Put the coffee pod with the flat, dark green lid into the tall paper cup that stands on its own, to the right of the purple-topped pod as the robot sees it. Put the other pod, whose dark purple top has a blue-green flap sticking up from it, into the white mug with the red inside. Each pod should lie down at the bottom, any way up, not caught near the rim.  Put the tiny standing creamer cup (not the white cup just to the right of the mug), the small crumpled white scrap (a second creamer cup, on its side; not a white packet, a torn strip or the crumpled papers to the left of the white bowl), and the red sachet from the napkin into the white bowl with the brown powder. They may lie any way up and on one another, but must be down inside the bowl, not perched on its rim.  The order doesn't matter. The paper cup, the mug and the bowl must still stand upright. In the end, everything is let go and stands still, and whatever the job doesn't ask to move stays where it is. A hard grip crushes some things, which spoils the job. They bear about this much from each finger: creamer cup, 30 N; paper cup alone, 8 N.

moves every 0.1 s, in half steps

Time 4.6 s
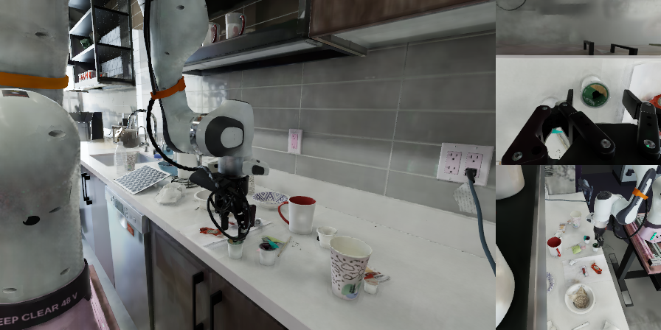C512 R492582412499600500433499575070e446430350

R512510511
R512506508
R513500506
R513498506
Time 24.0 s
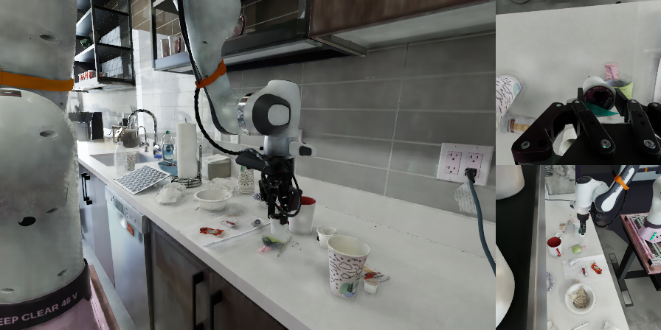C512 R523567414501600499440502580045e452432351

R572398637
R581428650
R589458655
R594476659501500506490
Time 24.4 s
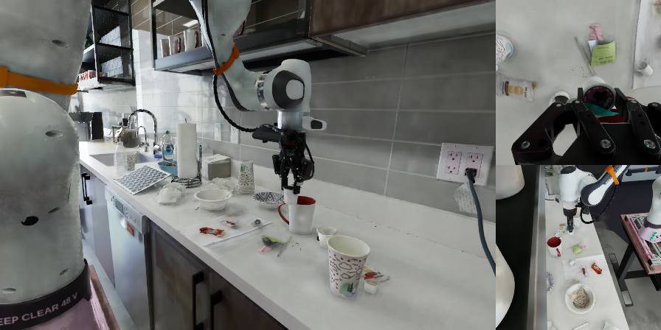C512 R534554433502600500440502580045e457436357

R591498649500500507490
R584512638501500506490
R567532609
R551546587
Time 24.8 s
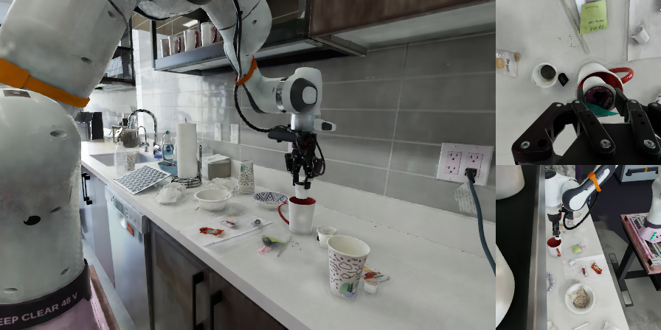C512 R544556449501600500440501580045e467445367

R532548557
R519544537
R511530524
R507520519
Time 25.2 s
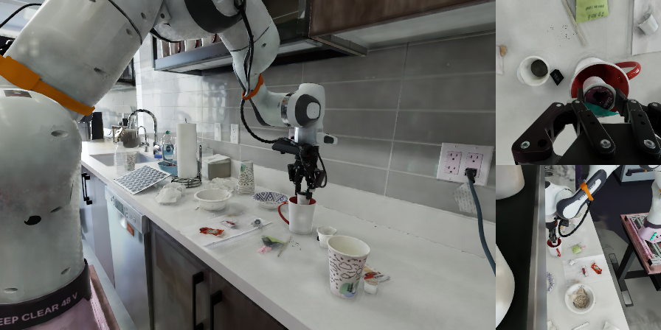C512 R547567454499600499440501580045e472454373

R506510516
R506504516
R504500515
R504498515
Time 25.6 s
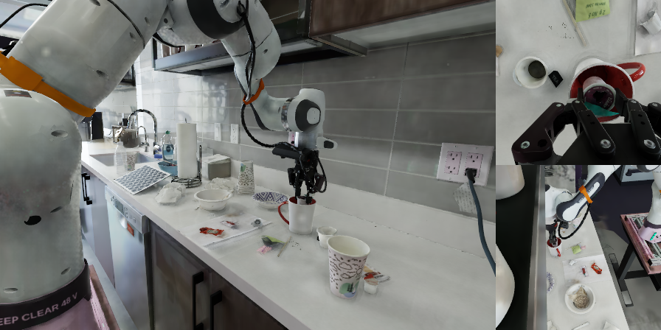C512 R548570454499600498440501580045e473455374

R504494515
R504490515
R504488512
R504486512
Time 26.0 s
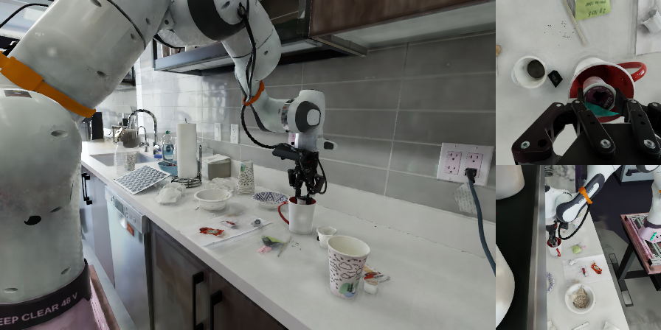C512 R548570455499600499440501580045e474456375

R502486511
R501488510
R501490510
R499490509
R499490509
R499490509
R500490507
R500490507
R500492507
